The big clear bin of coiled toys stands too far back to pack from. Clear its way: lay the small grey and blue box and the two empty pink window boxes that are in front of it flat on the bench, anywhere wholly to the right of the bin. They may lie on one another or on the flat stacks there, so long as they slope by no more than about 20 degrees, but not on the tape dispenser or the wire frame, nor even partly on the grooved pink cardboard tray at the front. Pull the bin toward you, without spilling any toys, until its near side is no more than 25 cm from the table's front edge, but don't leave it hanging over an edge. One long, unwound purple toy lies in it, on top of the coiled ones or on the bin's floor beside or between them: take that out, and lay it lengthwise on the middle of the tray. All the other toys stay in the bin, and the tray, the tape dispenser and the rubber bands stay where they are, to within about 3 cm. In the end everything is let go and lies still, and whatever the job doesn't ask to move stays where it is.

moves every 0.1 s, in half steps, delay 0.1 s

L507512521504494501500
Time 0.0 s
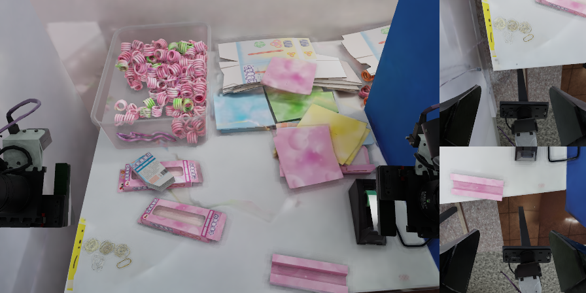C552 R567639315499587549600504494087 L420636324502590544600501494087

L516524541506486501500
L524538562510478501500
L526540576514474502500
L520540586516468502500
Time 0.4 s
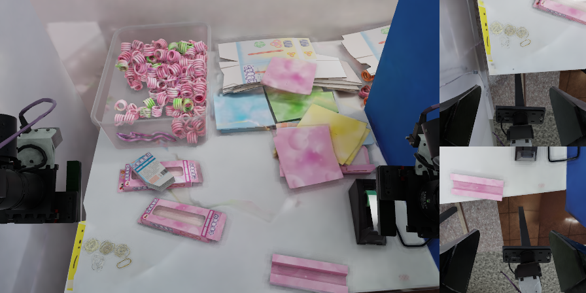C552 R567639315499587549600504494087 L424642329500589545600501498087

L519540592518466503500
L519540594518464503500
L519540592518464503500
L519540592520464503500
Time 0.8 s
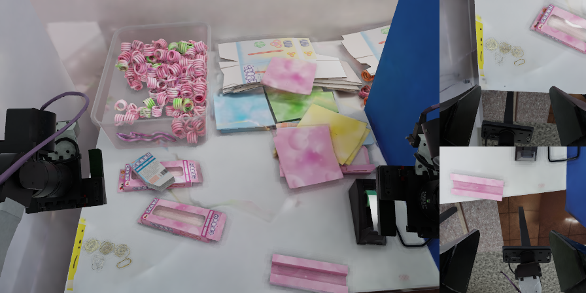C552 R567639315499587549600504494087 L428649342493587549599502511087

L520540590520464503500
L520542590520464503500
L520540590520464501500
L520542590518464503500
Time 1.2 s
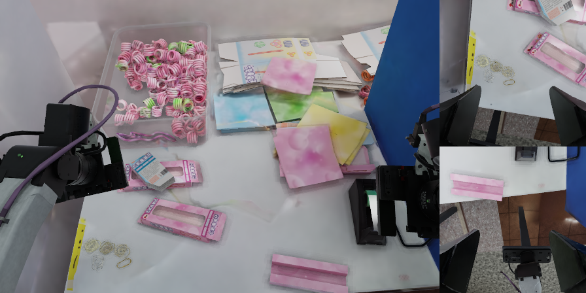C552 R567639315499587549600504494087 L432656354485584553597502524087

L520542588518464503500
L520540588520464503500
L521530592522464503500
L521518594526464502500
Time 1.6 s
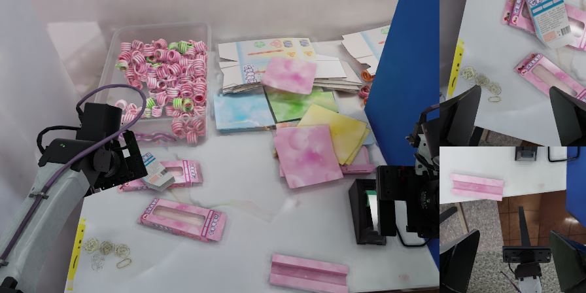C552 R567639315499587549600504494087 L436667365477583551593503537087

L523516596528464502500
L521520592526466504500
L522524590524468503500
L522528588522468503500
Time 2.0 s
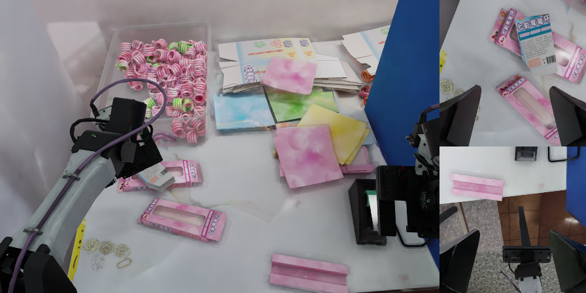C552 R567639315499587549600504494087 L440673379469578554587500550087

L519530581522468503500
L512518558518474503500
L506522543516476504500
L503522533516478504500
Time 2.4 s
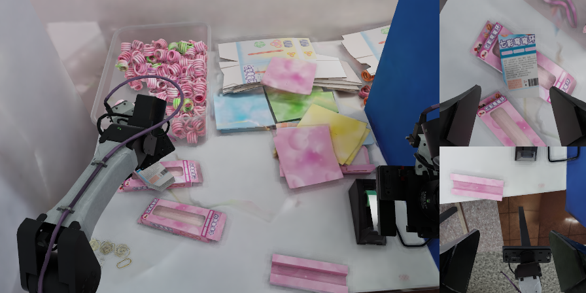C552 R567639315499587549600504494087 L442679388463575554581498559087

L503524533516480504500
L504526529514482504500
L503524523510486503500
L499522518510490503500
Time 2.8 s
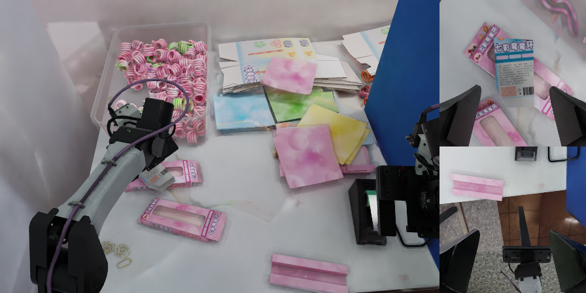C552 R567639315499587549600504494087 L443683391459573554577496564087

L500518514508492503500
L499520510506494503500
L497528506503494505500
L498534502501494504500
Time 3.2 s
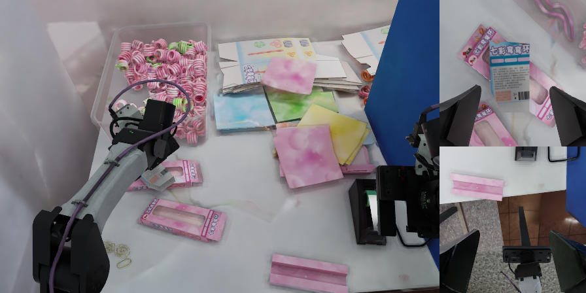C552 R567639315499587549600504494087 L443684392459572556576494564087

L498532502501494504500
L497524504501496504500
L497520504501496506500
L498518502501496506500
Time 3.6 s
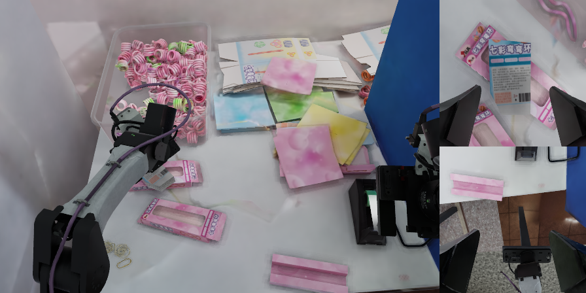C552 R567639315499587549600504494087 L443686392459572556576493565087

L496518499499496506500
L496518499499496506500
L496516499499496506500
L498516500499496504500
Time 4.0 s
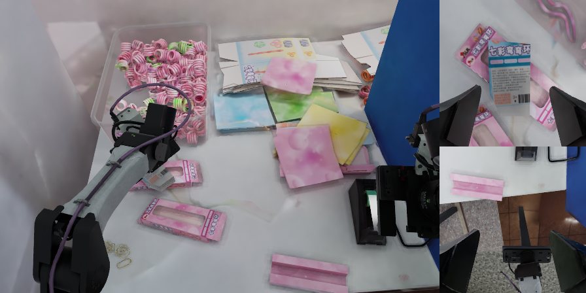C552 R567639315499587549600504494087 L442686393458571557576493565087

L500514498
L500508498
hold
hold
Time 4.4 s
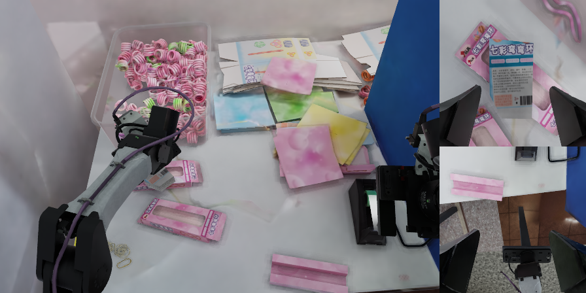C552 R567639315499587549600504494087 L443688392456571556575495566087

hold
L505512497498500502500
L509526491496500501500
L509538491492500503500
L507544491490502503500
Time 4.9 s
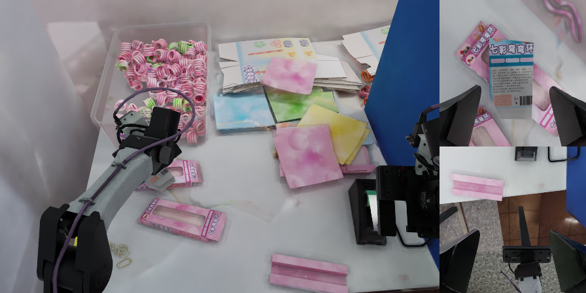C552 R567639315499587549600504494087 L443691392455571555575496566087

L503530496492500501500
L499522496
L498518498496500501500
L500518498
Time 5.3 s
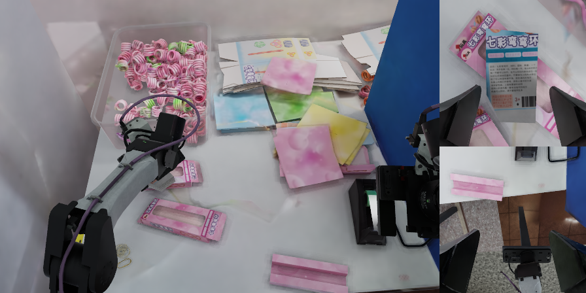C552 R567639315499587549600504494087 L444695391455572553575498566087

L500522498494500501500
L500522498494500501500
L500520498494500501500
L500512498
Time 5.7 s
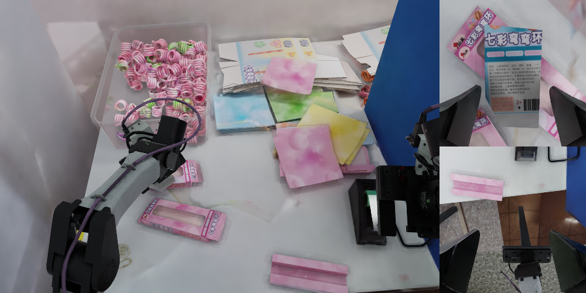C552 R567639315499587549600504494087 L444699391454573551575501566087

L502508498
L502502500
hold
L502500500498502502494
L502500500498502502494
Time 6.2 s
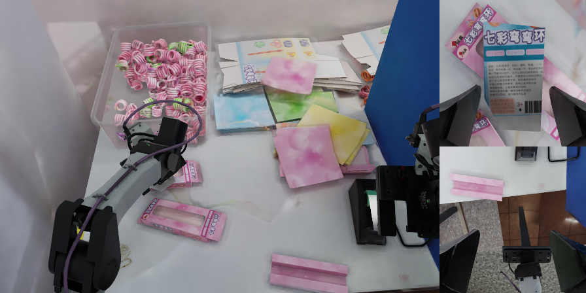C552 R567639315499587549600504494087 L444701391454573550575501567086

L502500500498502502488
L500498500498502500488
L500494500498502500488
L500494500500502500488
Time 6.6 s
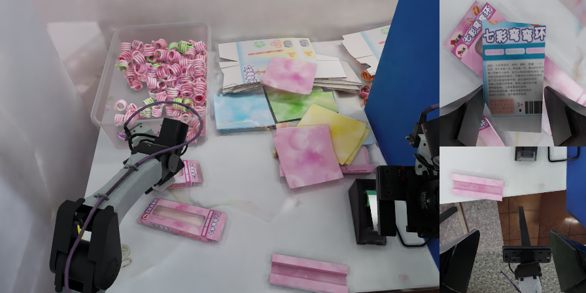C552 R567639315499587549600504494087 L444702391454574550575502566070

L500494502500500500488
L500494502500500500488
L500494502500500500488
L500496498498500500494
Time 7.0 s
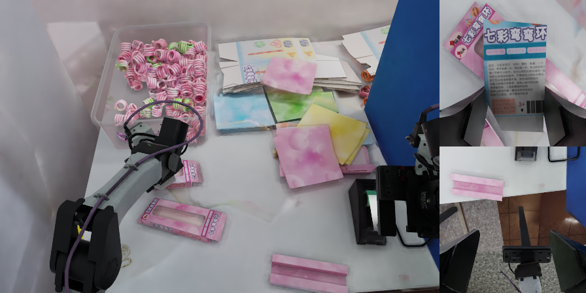C552 R567639315499587549600504494087 L444701391454573550575501566065

L499500496498500500494
L499502496498500500494
L499502496498500500504
hold
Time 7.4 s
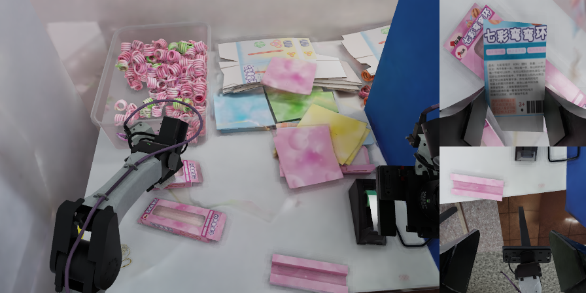C552 R567639315499587549600504494087 L444701391454573550575502566065

hold
hold
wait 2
L502476498500502500500
L504454499
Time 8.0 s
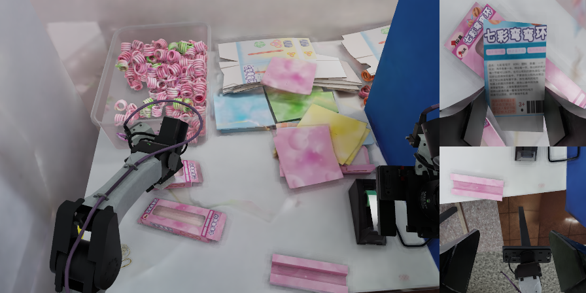C552 R567639315499587549600504494087 L444701391454574549575502566065

L523432493500514500500
L542418492502526498500
L564426479502534498500
L583422473505538497500
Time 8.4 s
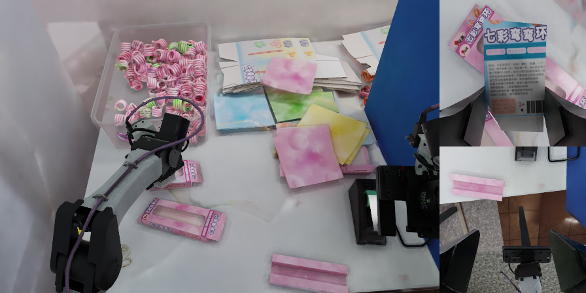C552 R567639315499587549600504494087 L448697389456575550579505561065

L591430469507536495500
L591446471507532495500
L589462472507532495500
L587468474507532493500
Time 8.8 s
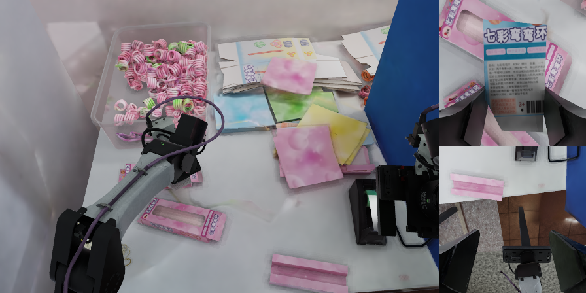C552 R567639315499587549600504494087 L462692383465575556588507546065

L588464476509532493500
L592456481514532490500
L595450483514532488500
L595450483514532488500
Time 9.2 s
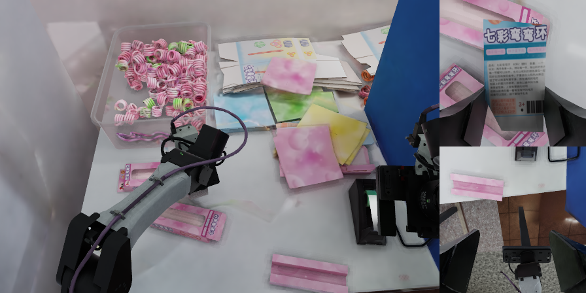C552 R567639315499587549600504494087 L475694376473577559595509532065

L595452483514532488500
L594454481514532488500
L594456479512532488500
L596454479512534488500
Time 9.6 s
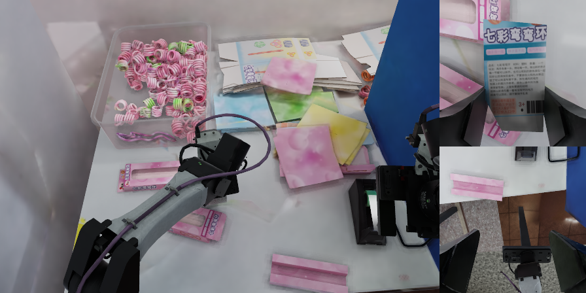C552 R567639315499587549600504494087 L487694372482577562598508519065

L598452482512534488500
L598452482512534488500
L600452482512534488500
L603452484512532486500
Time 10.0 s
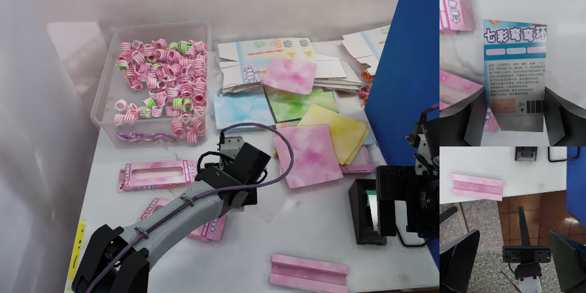C552 R567639315499587549600504494087 L500694364493577563600508501065

L607452489512532484500
L609458489510534483500
L607470487508534487500
L607484483506534489500
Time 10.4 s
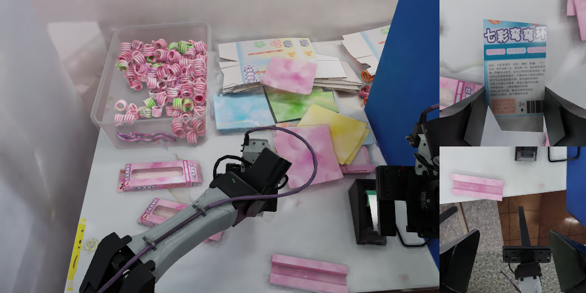C552 R567639315499587549600504494087 L514688360505576565599505486065

L608492481505534491500
L606496477503534492500
L604492476503534490500
L602488476503534490500
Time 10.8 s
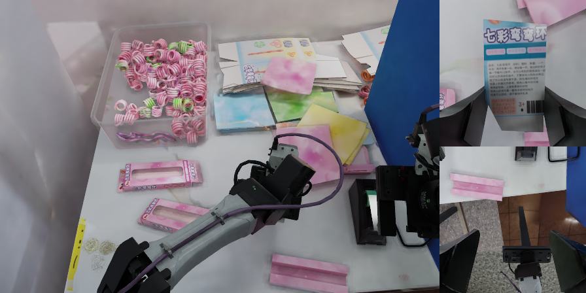C552 R567639315499587549600504494087 L528689355516575564596504471065

L599492472501534492500
L599496472501534494500
L593512469501538496500
L586528466498540498500
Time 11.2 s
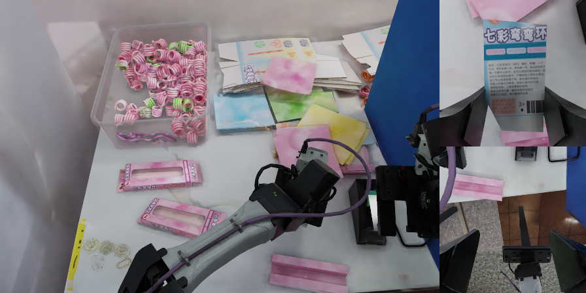C552 R567639315499587549600504494087 L542688350528574562590503457065

L567550471498540498500
L555554484499538496500
L546542492501530492500
L538540499503522490500
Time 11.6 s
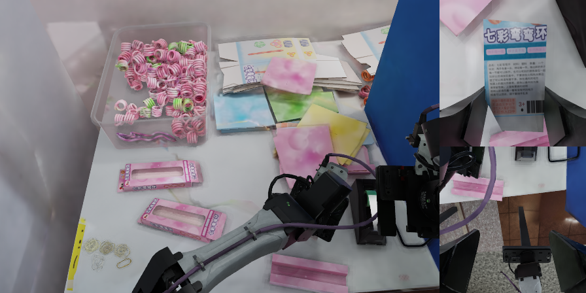C552 R567639315499587549600504494087 L547696345534577554582504443065

L534540503504516488500
L530538502504514488500
L530528504504510488500
L527522506504508488500
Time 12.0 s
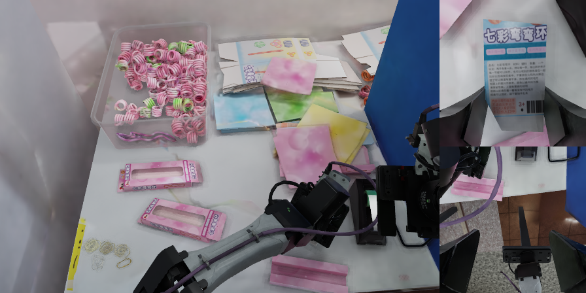C552 R567639315499587549600504494087 L547702344536577553579504439065

L525518506504506488500
L523520505503506490500
L522524503501506490500
L522526503501506490500
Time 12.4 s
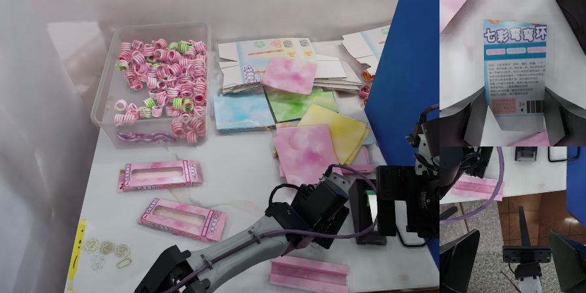C552 R567639315499587549600504494087 L548703345537576553579504439065

L520526503501506490500
L520518503501506490500
L520512503503506490500
L520508503503506490500
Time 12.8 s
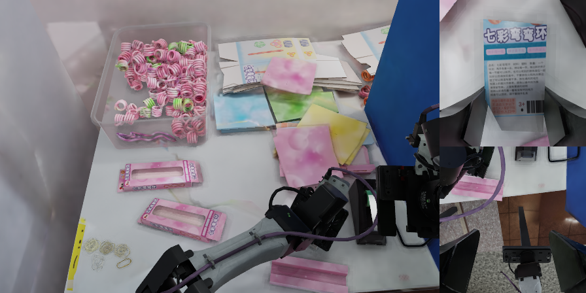C552 R567639315499587549600504494087 L548706345537576553579504439065

L520506503503504490500
L520504503501504492500
L518502503501504492500
L514502502501504494500
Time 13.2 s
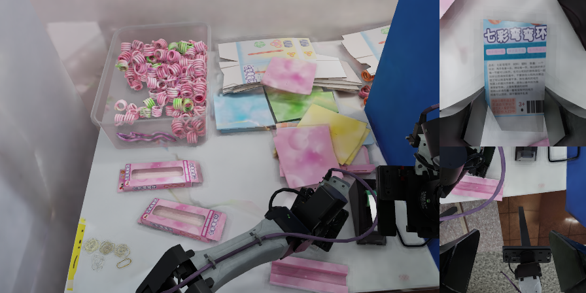C552 R567639315499587549600504494087 L549707345539575553578503438065

L510498503
L504498501
L500502500
hold
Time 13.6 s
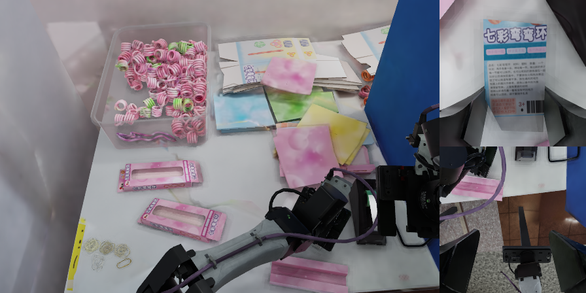C552 R567639315499587549600504494087 L551706345542574553577501437065

L496504499
L496504499
L496502499
hold
hold
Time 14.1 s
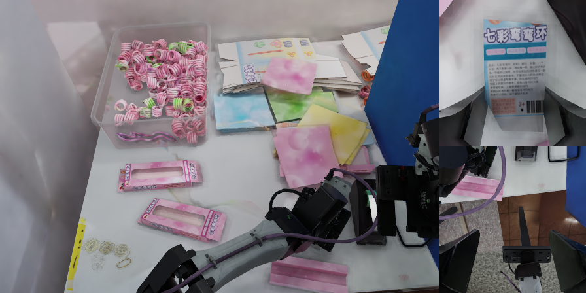C552 R567639315499587549600504494087 L551707345542574553577501437065

hold
L498500502500500500518
L498500502500500500518
L500500500500500500514
hold
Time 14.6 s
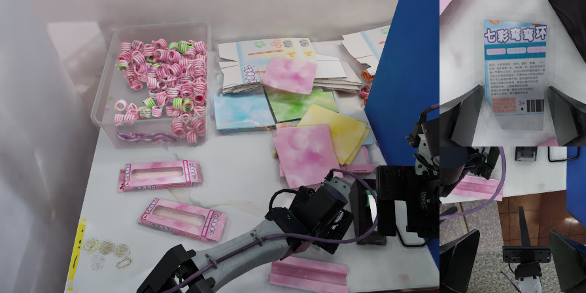C552 R567639315499587549600504494087 L551707345542574553577501437082

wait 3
L504472503503500496500
L505446505507500493500
L503420507510502489505
L501392508510504485505
L480376509510516489500
L466360509511530492500
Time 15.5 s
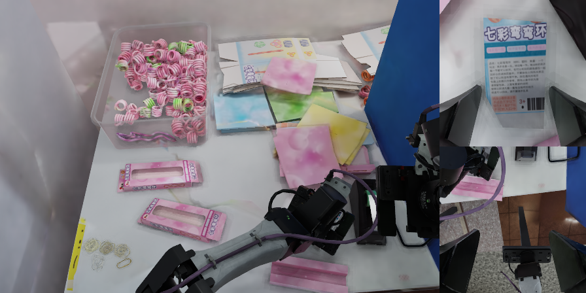C552 R567639315499587549600504494087 L550706344543574552576502435086

L439372514511536493500
L419398517508538497500
L411426514506536501500
L418442511506538499500
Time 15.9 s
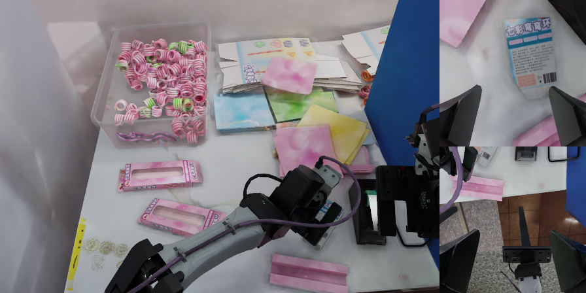C552 R567639315499587549600504494087 L540694346549573546566503425086

L424446505508540499500
L427442504508542497500
L428436506511544495500
L424436505511544495500
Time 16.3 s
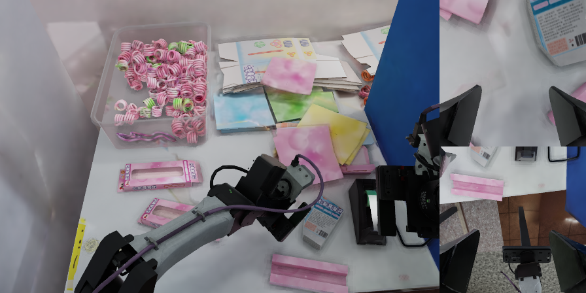C552 R567639315499587549600504494087 L523695348554576536551504414086

L421442501509544495500
L418448496508544499500
L415456490504546501500
L413460484504546503500
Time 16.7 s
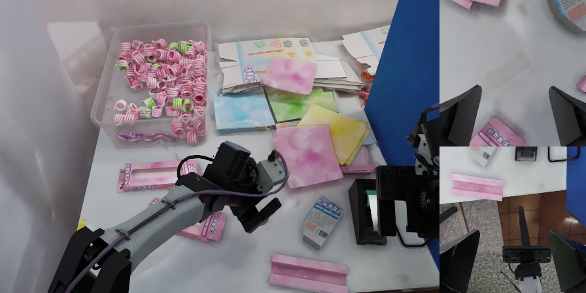C552 R567639315499587549600504494087 L509692351559575529536508407086

L412462479501546504500
L410462477499546504500
L413462475499546504500
L412456477499546504500
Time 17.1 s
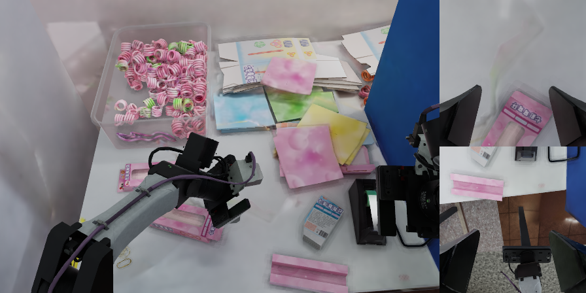C552 R567639315499587549600504494087 L493693352560578518518509402086

L415450484502546502500
L418454482502546502500
L416470478498544502500
L419488472492542503500
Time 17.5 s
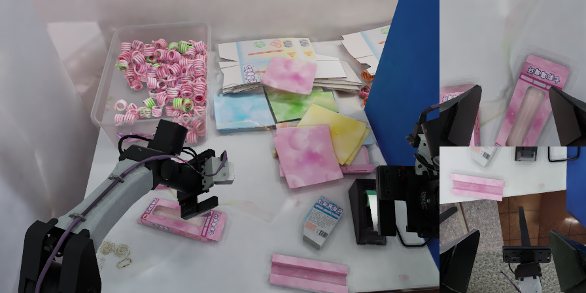C552 R567639315499587549600504494087 L478688356561578513499516401086

L442498466488532502500
L455510463485532504500
L465510461488532502500
L466508467488532502500
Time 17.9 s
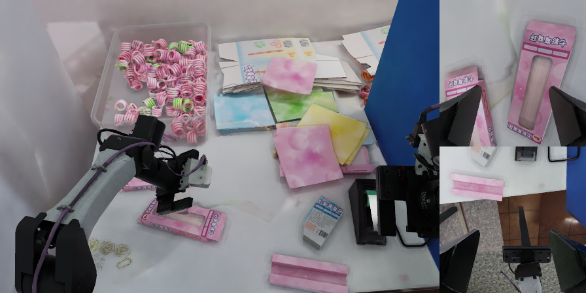C552 R567639315499587549600504494087 L468690356559581505486516402086

L470506467488526500500
L476506468486518498500
L486506468486512498500
L494506469486508496500
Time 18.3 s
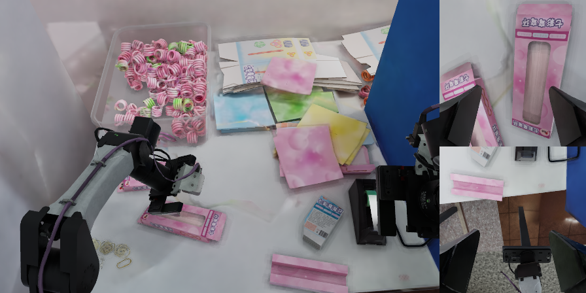C552 R567639315499587549600504494087 L464693356557582499475516405086

L496506469486506496500
L496510469486504498500
L494514469484504498500
L492518469484502498500
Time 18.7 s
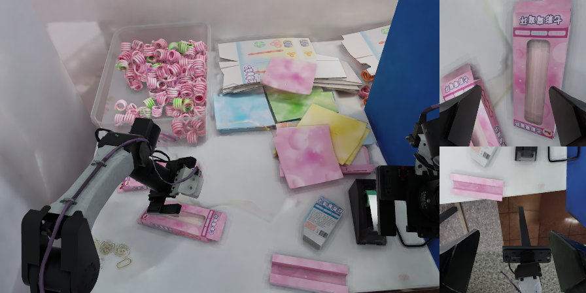C552 R567639315499587549600504494087 L463694356557582498471518406086

L494516469484502498500
L494510471484500498500
L495504475486500496500
L495502475486500496500
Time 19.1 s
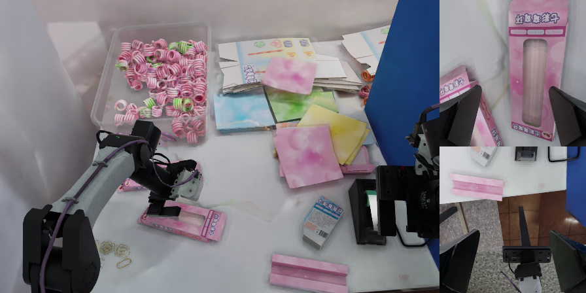C552 R567639315499587549600504494087 L463696356557582496470517406086

L495502475486498496500
L498502473484498496500
L498502473484498498500
L500502474486500498500
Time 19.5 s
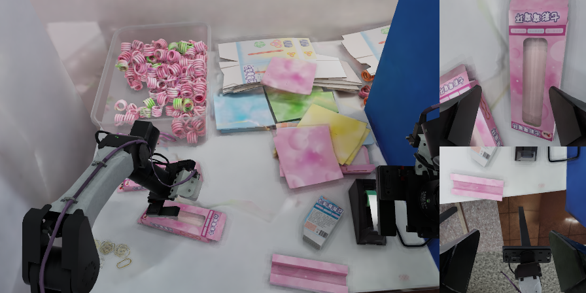C552 R567639315499587549600504494087 L462696355558582495470516406086

L499500480490500499500
L500498488494500499500
L499498494
hold
